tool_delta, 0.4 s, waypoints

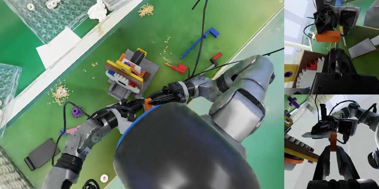R 25 612 100, -92 -25 -31, 40 -61 -68, 12. L -1 650 101, 76 42 50, 2 75 -66, 5. Camera 765, 0 98 19, 100 0 0

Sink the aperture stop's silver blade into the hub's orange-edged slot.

R500500500499500500488 L502500500500501500515
